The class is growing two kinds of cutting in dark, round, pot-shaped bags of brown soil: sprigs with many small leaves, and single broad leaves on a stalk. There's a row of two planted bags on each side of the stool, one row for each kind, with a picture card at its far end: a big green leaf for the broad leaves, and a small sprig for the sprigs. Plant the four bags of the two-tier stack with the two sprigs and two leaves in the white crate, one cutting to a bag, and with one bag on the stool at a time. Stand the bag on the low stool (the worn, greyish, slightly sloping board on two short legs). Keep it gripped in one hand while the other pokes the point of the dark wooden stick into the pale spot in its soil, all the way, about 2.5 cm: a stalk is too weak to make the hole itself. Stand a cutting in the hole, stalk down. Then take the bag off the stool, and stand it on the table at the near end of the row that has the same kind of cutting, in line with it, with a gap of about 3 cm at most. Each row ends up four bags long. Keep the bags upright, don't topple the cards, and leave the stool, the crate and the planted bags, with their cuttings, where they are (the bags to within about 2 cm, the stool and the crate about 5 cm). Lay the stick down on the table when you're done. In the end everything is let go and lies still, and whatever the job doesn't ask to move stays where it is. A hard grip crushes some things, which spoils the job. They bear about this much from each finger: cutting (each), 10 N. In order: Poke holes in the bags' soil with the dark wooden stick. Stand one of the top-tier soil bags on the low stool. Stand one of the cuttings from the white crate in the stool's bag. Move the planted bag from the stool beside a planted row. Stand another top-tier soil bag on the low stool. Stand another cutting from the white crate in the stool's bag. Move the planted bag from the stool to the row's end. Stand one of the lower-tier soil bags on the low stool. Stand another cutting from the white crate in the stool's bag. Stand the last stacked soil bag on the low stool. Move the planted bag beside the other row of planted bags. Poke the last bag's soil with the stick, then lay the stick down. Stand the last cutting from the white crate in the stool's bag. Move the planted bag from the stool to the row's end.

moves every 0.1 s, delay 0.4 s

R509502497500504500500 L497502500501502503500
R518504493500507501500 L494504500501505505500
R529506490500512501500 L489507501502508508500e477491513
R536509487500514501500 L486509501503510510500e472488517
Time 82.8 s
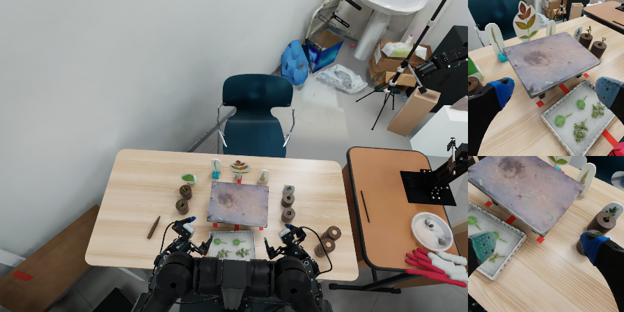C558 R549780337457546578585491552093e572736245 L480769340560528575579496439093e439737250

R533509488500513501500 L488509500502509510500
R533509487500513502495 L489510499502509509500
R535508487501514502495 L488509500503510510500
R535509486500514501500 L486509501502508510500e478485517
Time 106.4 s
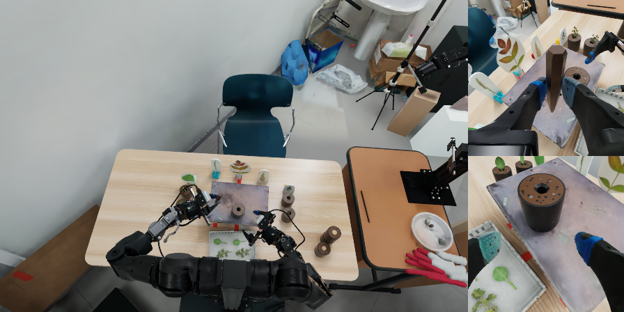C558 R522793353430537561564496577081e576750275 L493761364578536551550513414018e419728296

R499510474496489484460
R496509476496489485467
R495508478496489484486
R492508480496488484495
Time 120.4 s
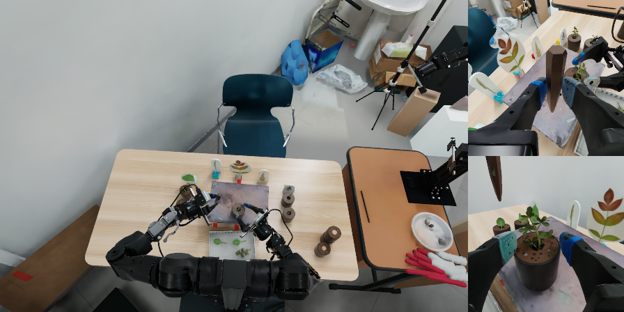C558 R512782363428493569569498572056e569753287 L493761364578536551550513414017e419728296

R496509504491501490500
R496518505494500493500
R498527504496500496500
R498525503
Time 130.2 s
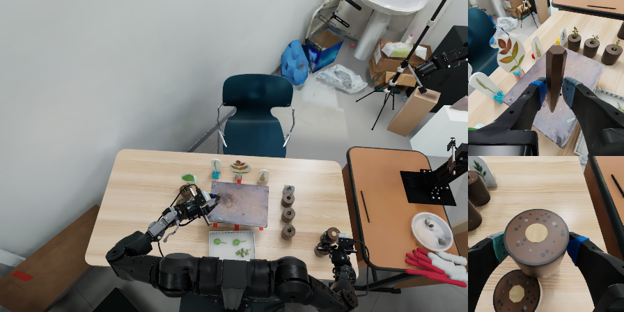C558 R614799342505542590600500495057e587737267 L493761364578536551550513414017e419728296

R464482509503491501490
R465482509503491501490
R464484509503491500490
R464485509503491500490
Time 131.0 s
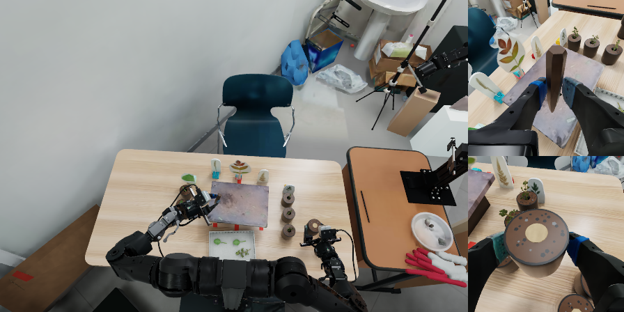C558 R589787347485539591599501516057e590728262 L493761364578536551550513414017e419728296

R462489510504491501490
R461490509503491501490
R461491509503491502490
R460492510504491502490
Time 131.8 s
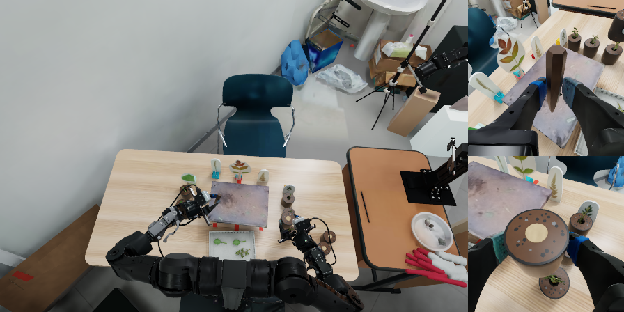C558 R560783353462537585591500541057e589732265 L493761364578536551550513414017e419728296

R460496509503491502490 L507499500
R461498509503490502490 L513497499
R462500509503491502490 L518495499
R462501509503491502490e481519514 L527493498501500498490
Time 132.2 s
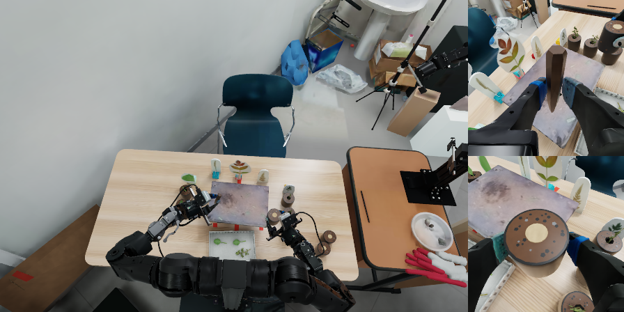C558 R546783356452536580586500552057e586738269 L493761364578536551550513414017e419728296

R461502509503491503490 L534493498
R463503509502492503490 L538492496
R478499507502495502490 L523493498
R483501505502496502490 L521495498
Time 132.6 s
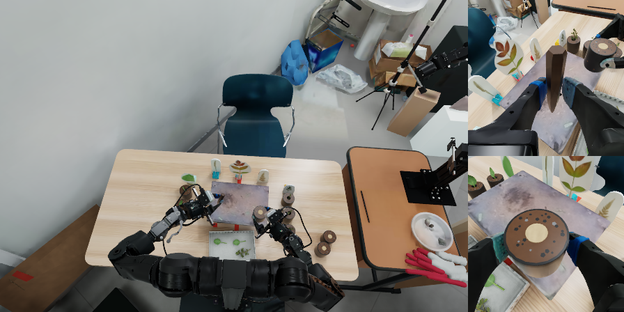C558 R531784359442534574578499562057e581745275 L497760364577536552551513415017e421730298

R484505505502496501490 L521498500501499499490
R481506504501496502490 L525497497
R484503504502497502490 L519498498
R487501505502498502490 L516498499
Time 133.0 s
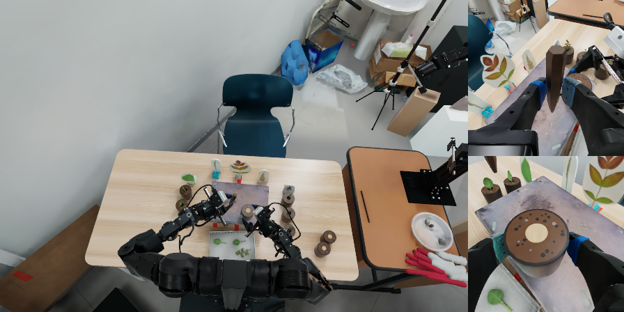C558 R520787362434532568572499570057e575750280 L508758363578535552551512415017e426736301

R491499504 L511498499
R494500503 L506502499
R496501502 L503506500
R497503502 L503508500
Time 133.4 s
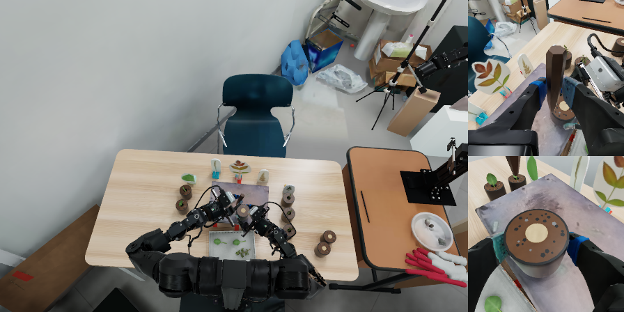C558 R514791363431532565568498573057e572752284 L516758362578534553552512415017e430739304

R496502502 L503508499
R497504502 L503509499
R498504500 L503507499e504506496
R499504500 L502504499e503505497
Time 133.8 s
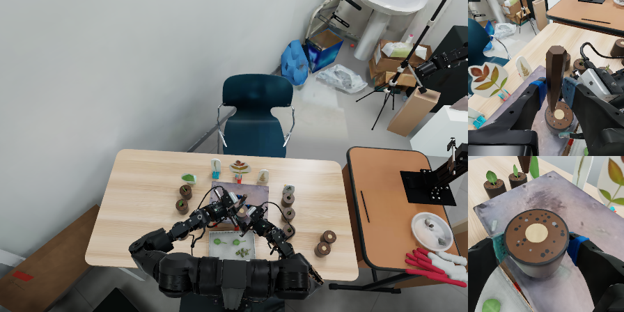C558 R513793363431531565568498573057e570753285 L518758362578533553552512415017e431740305

R499504499
R499504499
R499504498
R499504498
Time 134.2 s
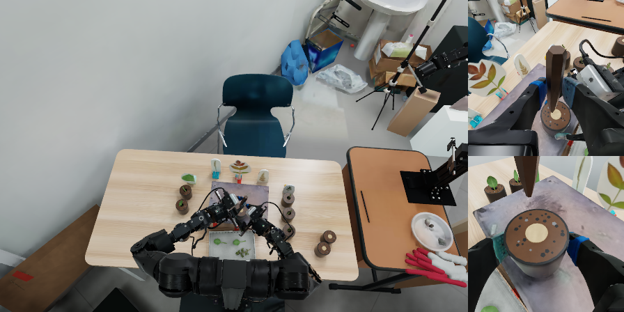C558 R512793364430528565568499573057e569754286 L519761362578533553552512415017e432742304

R499503499
R499503499
R500503499
R500502499
R500503499
R500503499 L500506499502501497490
R500503499 L500512498504501495490
R500503498 L499520497502500496490
R500503498 L500523496501501496490
R500503498 L499521497500501498490
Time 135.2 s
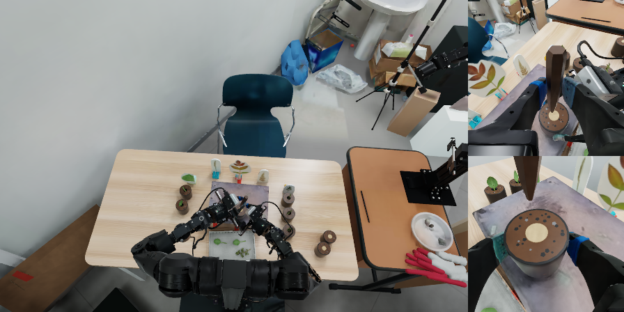C558 R512793365430528565568498574057e569754286 L519761362579532553552513415017e433742304

R501503498 L498521499498500501490
R501503498 L498517499498500502490
R500503498 L498519498497500503490
R500502499 L497516498498500503490
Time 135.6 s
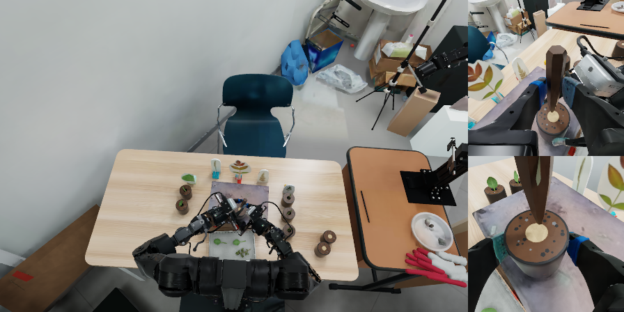C558 R512793365430528565568499574057e569754286 L519767361581525553552513415017e434744301

R501502499 L497517497497500504490
R501502499 L497517498497500504490
R500503498 L497518498497500504490
R501503499 L497515498498500503490
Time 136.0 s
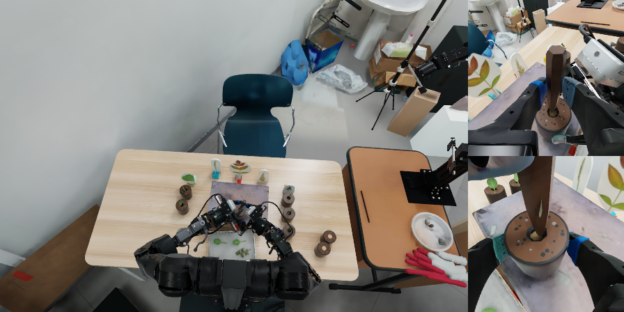C558 R512793365430528565568498574057e569754286 L519771362581524553552513415017e435745301

R500502499 L498513498498500503490
R500502499 L497514498498500503490
R501502498 L497516498497500503490
R500502498 L497517497497500504490
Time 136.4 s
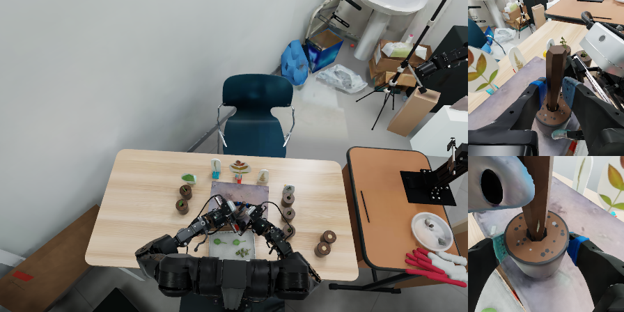C558 R512793365430528565568498574057e569754286 L518774362581527553551513415017e435746301

R500502499 L496517497497499505490
R501502499 L496516497497499505490
R500502499 L496516496496500505490
R501502499 L496516496496500505490
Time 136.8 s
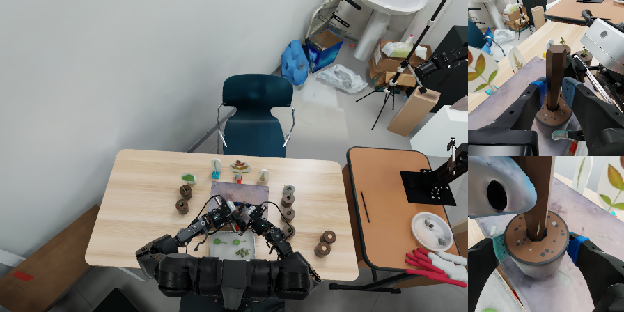C558 R512793365430528565568499573057e569754286 L518775362581526552551513415017e436746301

R500502499 L495516497496499505490
R500502499 L495516497496499504490
R501502499 L496516496496500504490
R500502499 L496516496496500505490
R500502499 L495516497496499505490
R500502499 L495516497496499505490
R500501499 L498501497498500502490
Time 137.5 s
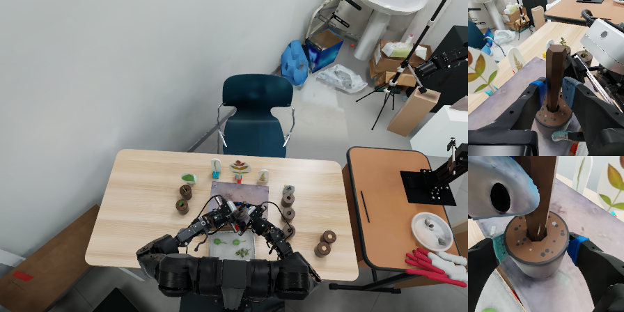C558 R512793365430528566568499573057e569754286 L519775362581526552551513415017e436746301

R500500500501499500490 L501486498500500500490
L502483498
R502500502 L499472499
R503500503 L495464499
R503500503 L493468499
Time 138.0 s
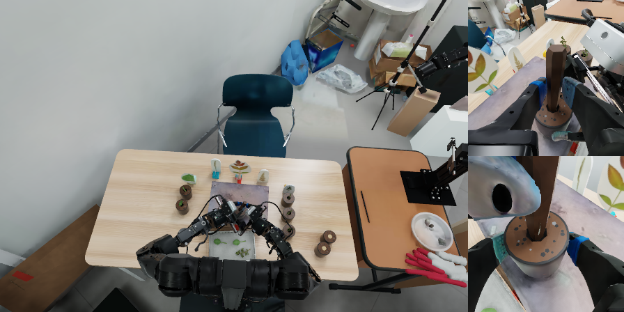C558 R511792364429528565567498574057e569754286 L518775362580528553551513415017e435746301

R503500503 L482481500
R503500503 L469492501
R503500503 L463495503
R503500503500502499526 L464498502
